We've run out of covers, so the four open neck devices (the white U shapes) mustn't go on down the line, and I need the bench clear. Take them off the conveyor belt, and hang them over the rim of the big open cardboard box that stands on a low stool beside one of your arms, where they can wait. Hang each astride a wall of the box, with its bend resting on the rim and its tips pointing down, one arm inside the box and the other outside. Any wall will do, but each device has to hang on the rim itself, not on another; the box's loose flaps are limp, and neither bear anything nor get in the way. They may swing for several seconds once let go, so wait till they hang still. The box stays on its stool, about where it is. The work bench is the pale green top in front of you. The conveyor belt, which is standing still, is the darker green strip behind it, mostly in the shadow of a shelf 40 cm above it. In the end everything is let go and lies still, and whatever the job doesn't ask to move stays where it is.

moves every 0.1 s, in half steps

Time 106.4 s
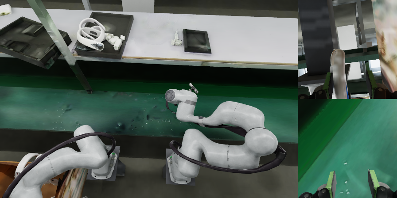C561 R578762394555576535554500416055e620667290 L386816224507537593401491511054e365703238

hold
L508488468
L513478436
L515466406
L513456384
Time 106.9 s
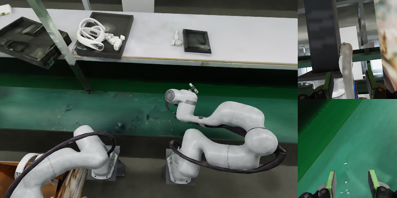C561 R578762394555576535554500416055e620667290 L388813218508539592401491512054e367703236

L510436384
L510422391506498501500
L508414414507500500500
L505410430507500500500
L498436456506500498500
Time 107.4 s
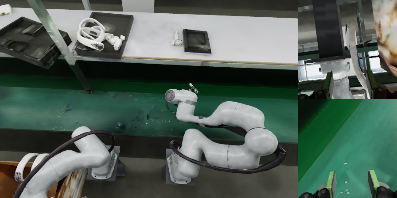C561 R578762394555576535554500416055e620667290 L390799201507539592401491511054e375703230

L495462474
L495484489
L497494495506502501500
L498496497506502501500
L499498496
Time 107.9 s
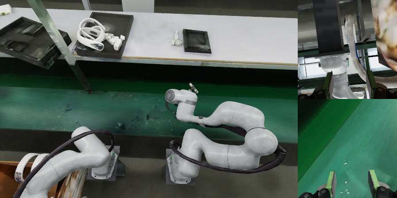C561 R578762394555576535554500416055e620667290 L390795200507538592401491511054e376702229

L501502494
L504506495
L505508497
L503508498
L500504500
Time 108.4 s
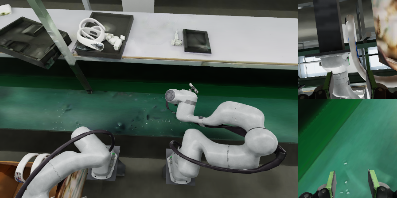C561 R578762394555576535554500416055e620667290 L390795199507537593401491511054e377703229

hold
hold
hold
hold
hold
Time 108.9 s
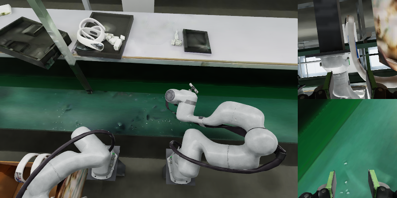C561 R578762394555576535554500416055e620667290 L390796199508537593401491512054e377704228

hold
hold
hold
hold
hold
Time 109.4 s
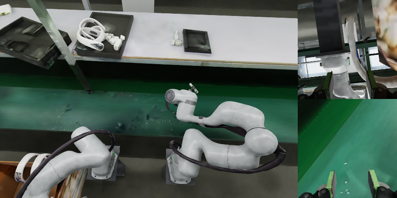C561 R578762394555576535554500416055e620667290 L390796199508537593401491512054e377704228

hold
hold
hold
hold
hold
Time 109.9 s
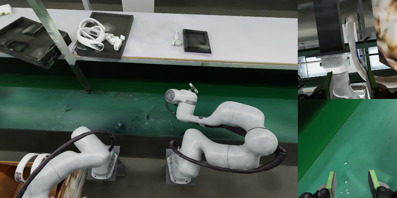C561 R578762394555576535554500416055e620667290 L390796199508537593401491512054e377704228

done
